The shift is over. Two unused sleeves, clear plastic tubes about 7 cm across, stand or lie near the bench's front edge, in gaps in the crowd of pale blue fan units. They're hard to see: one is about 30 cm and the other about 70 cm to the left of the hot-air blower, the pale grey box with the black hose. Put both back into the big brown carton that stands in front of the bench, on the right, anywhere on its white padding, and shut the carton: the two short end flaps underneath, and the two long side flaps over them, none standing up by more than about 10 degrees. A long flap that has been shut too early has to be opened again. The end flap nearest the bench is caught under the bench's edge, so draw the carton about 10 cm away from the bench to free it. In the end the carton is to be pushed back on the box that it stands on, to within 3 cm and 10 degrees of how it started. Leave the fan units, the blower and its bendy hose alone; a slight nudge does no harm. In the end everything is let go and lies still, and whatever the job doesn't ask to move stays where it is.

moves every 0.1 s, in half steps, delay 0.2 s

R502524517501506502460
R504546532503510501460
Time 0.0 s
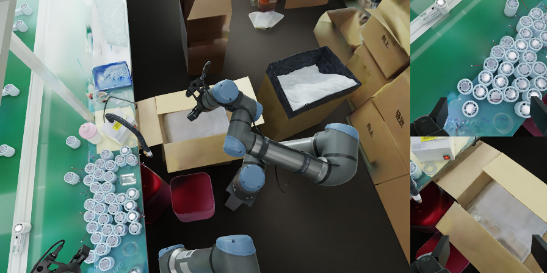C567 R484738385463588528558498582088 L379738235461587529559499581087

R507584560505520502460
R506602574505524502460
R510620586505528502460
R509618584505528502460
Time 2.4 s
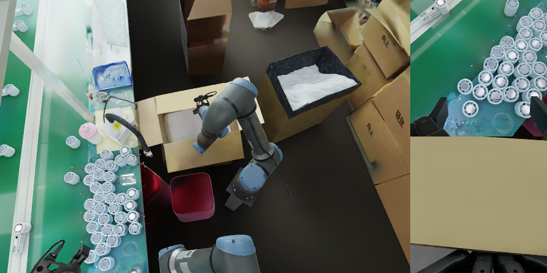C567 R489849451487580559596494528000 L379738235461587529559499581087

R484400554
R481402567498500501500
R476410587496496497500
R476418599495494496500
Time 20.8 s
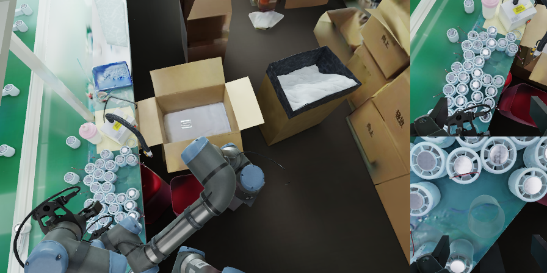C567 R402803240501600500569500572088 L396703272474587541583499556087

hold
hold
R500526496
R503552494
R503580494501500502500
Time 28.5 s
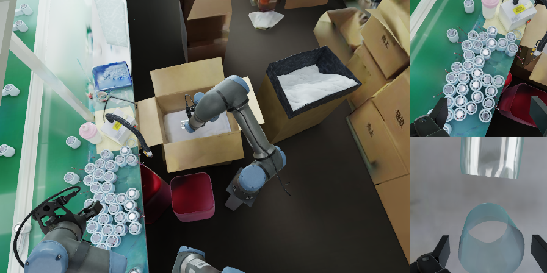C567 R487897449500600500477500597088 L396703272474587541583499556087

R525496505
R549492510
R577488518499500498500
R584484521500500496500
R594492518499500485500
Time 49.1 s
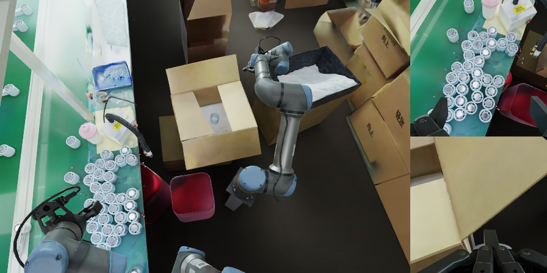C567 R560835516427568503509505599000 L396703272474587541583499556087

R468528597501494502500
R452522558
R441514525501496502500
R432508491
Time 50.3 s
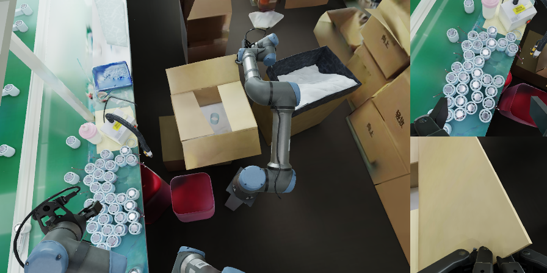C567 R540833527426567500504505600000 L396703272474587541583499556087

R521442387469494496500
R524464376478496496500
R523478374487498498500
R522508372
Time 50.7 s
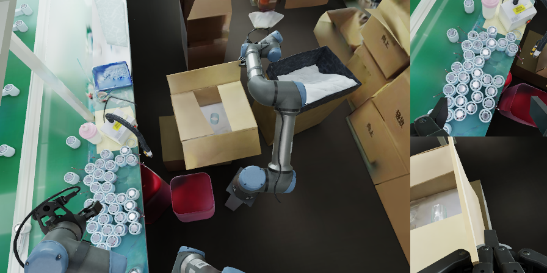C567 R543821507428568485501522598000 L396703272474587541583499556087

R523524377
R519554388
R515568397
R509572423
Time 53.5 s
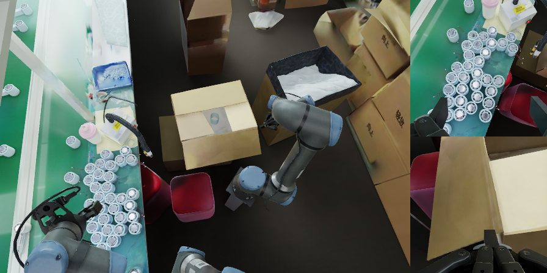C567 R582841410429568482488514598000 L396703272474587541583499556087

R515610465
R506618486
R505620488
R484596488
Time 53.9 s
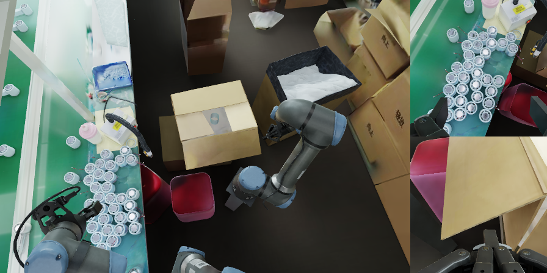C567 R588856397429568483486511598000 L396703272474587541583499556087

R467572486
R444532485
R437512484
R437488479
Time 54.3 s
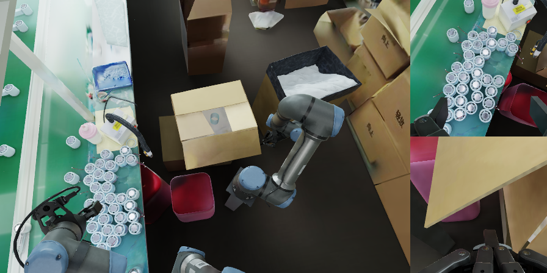C567 R585875394429568483486511598000 L396703272474587541583499556087

R445478477
R471452470
R492432464
R510406463
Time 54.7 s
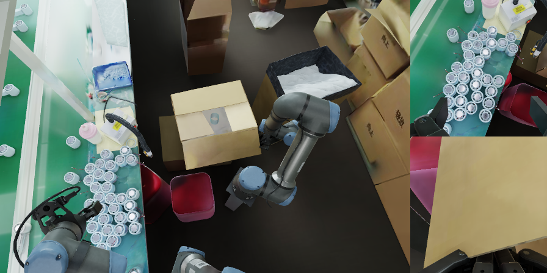C567 R575874391429568482486511598000 L396703272474587541583499556087

R508398464
R503380480
R501372493
R494368519499500498500
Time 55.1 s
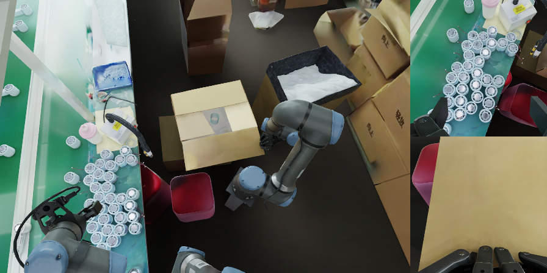C567 R575857383429568482486511598000 L396703272474587541583499556087

R490370537496502497500
R482380564486514496500
R479390579477524494500
R474414600477524494500
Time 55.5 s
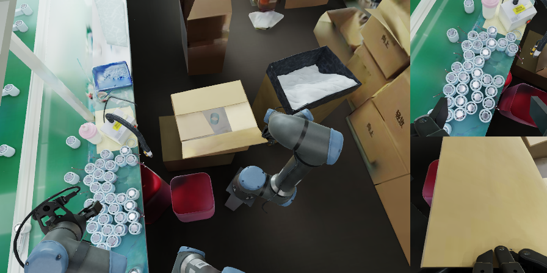C567 R574836385429568482486512598000 L396703272474587541583499556087

R471428611485514497500
R467456624495506498500
R464474628
R463506631
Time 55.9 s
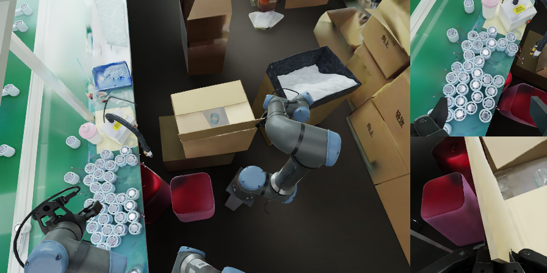C567 R569818404429568482500525597000 L396703272474587541583499556087

R464522628
R466552618
R467568608
R473576580
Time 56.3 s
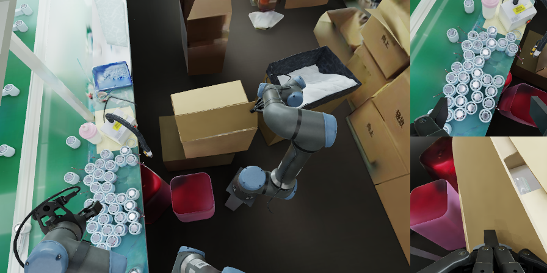C567 R563818425429568482500526597000 L396703272474587541583499556087

R476570561
R482560534
R486554528
R490550519
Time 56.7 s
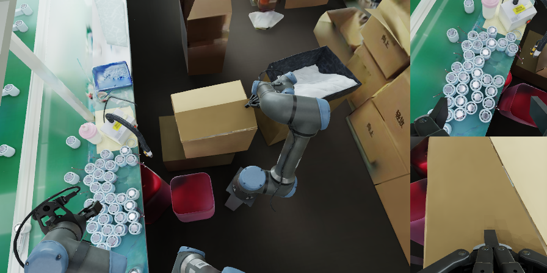C567 R558831441429568482500526597000 L396703272474587541583499556087

R491550521
R495532512
R497512506
hold
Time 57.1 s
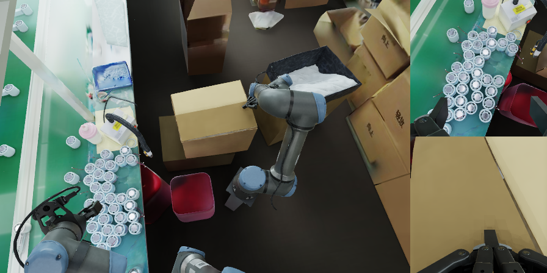C567 R556842445429568482500526597000 L396703272474587541583499556087

hold
R523480508
R546462514502498499500
R579474546518486495540
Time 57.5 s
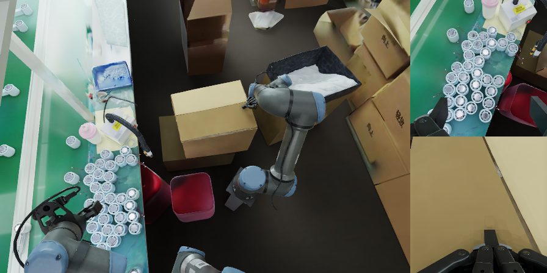C567 R556842445429568482500526597000 L396703272474587541583499556087

R591498569531474490540
R581558579538466486540
R558598566533468485540
R522638541523478488540
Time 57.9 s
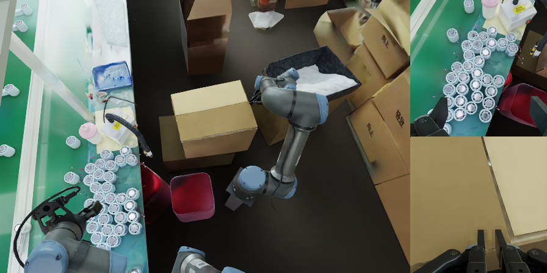C567 R567839452432571483493517598014 L396703272474587541583499556087

R501644522515486490540
R481628503508492494537
R478604501506494494525
R466570496504496498513
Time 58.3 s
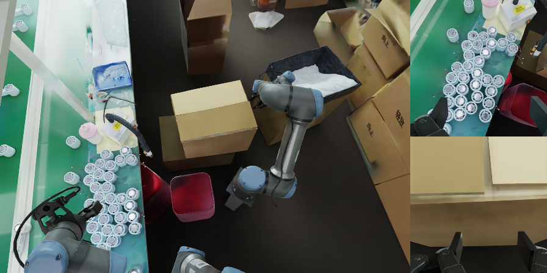C567 R574860461441579486479502598063 L396703272474587541583499556087

R459554490
R470528491
R486512496
hold
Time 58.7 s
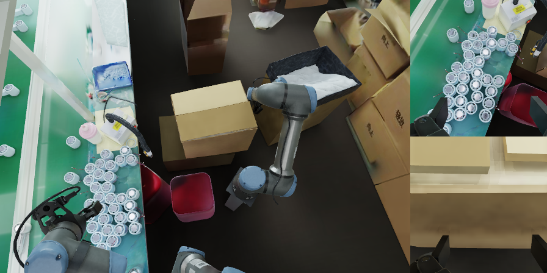C567 R568875461443581486476499597088 L396703272474587541583499556087

hold
R493500499
R487498498
R482496496
R485492497
R483492498
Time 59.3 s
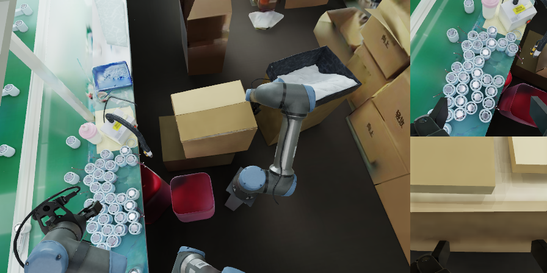C567 R566876460443581486476500597088 L396703272474587541583499556087

R480494497
R480496497
R483496498
R483496498
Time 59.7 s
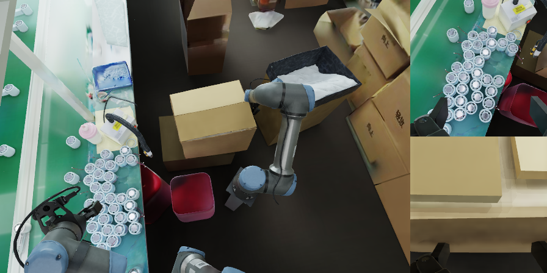C567 R564876459443581486476500597088 L396703272474587541583499556087

R482496496
R480496497
R482498496
R482496496
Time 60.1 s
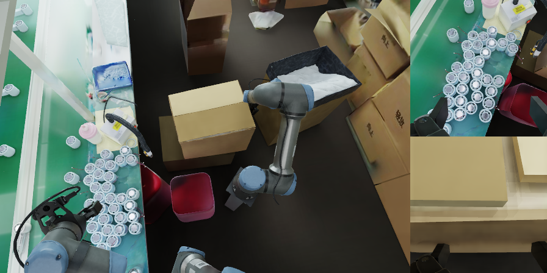C567 R562875459443581487476500597088 L396703272474587541583499556087

R482496496
R479496495
R482494496
R482494496
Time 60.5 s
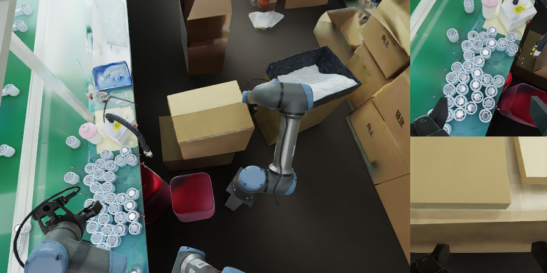C567 R559875459443581487476500597088 L396703272474587541583499556087

R482494496
R481496499
R480496497
R483496498
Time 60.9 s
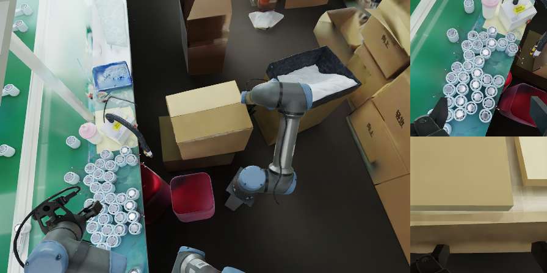C567 R557875458443581486476500597088 L396703272474587541583499556087

R482496496
R482494496
R480494497
R480494497
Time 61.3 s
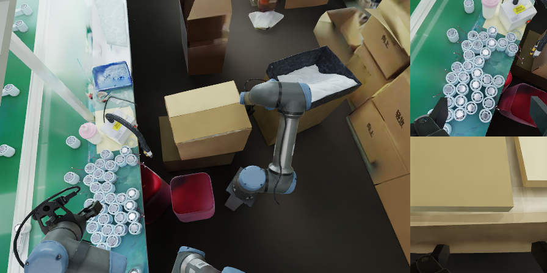C567 R555875457443581486476500597088 L396703272474587541583499556087

R481494499
R483494498
R483496498
R483496498
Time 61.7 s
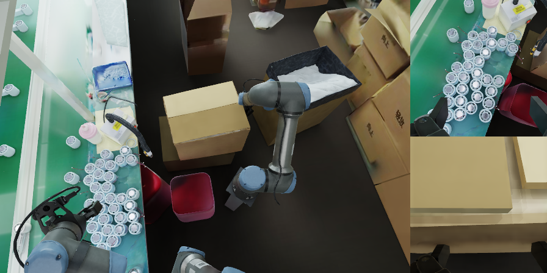C567 R553874457443581486476500597088 L396703272474587541583499556087

R481494499
R474492498
R471492497
R470490498
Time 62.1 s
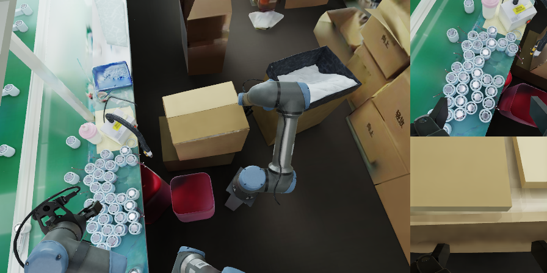C567 R552874456443581486476500597088 L396703272474587541583499556087

R462488497
R483494498
R483494498
R483494498
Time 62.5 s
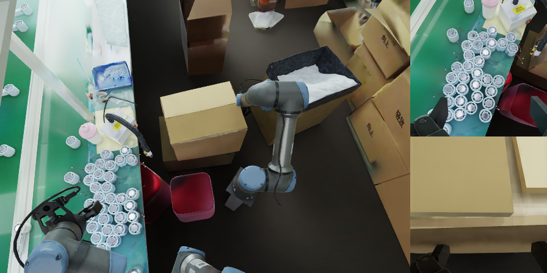C567 R549874456443581486476500597088 L396703272474587541583499556087

R481492499
R481494499
R481494499
R481496499
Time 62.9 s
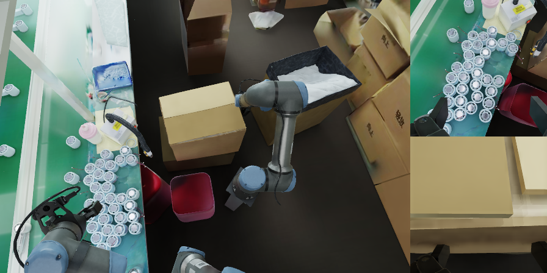C567 R546873455443581486476500597088 L396703272474587541583499556087

R483496498
R483496498
R482494496
R480494497
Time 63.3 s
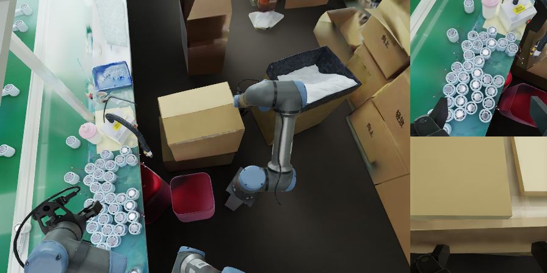C567 R544873455443581486476500597088 L396703272474587541583499556087

R480492497
R481494499
R483494498
R483494498
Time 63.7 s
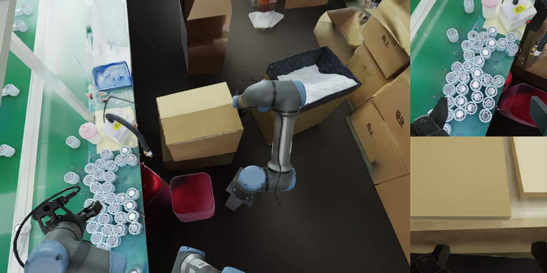C567 R542873455443581486476500597088 L396703272474587541583499556087

R483494498
R481494499
R481496499
R483496498
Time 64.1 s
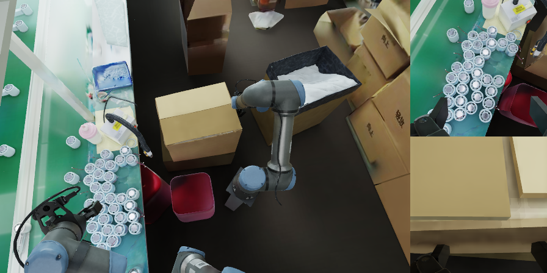C567 R540872454443581486476500597088 L396703272474587541583499556087

R485496497
R501482502
R519468506
R541438512
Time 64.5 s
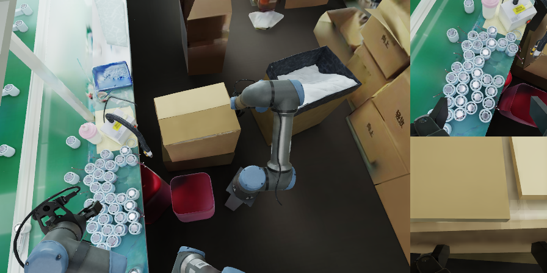C567 R538872454443581486476500597088 L396703272474587541583499556087

R553420515
R543400513
R530396509
R520390507
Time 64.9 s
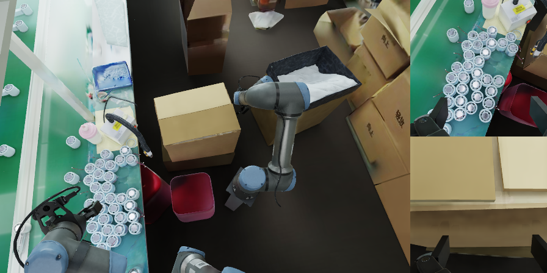C567 R544861455443581486476500597088 L396703272474587541583499556087

R518388508
R517386507
R517388507
R516398505
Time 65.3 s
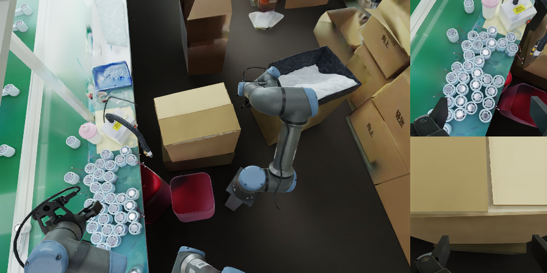C567 R548842456443581486476500597088 L396703272474587541583499556087

R514408506
R509444504
R506474503
R503496501
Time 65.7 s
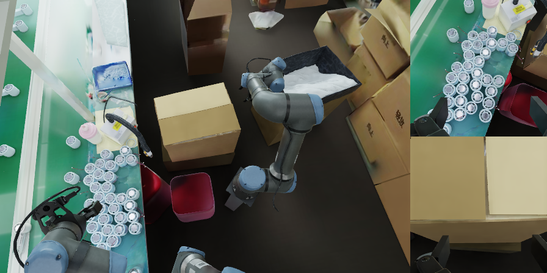C567 R551825457443581486476500597088 L396703272474587541583499556087

R503494501
R500500500
hold
hold
hold
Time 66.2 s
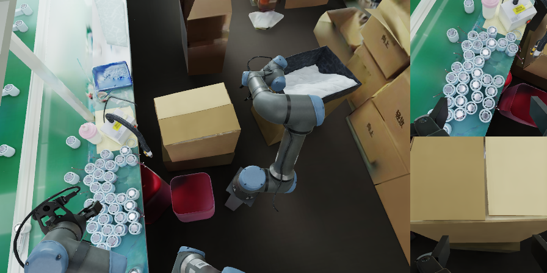C567 R551823457443581486476500597088 L396703272474587541583499556087

hold
hold
hold
hold
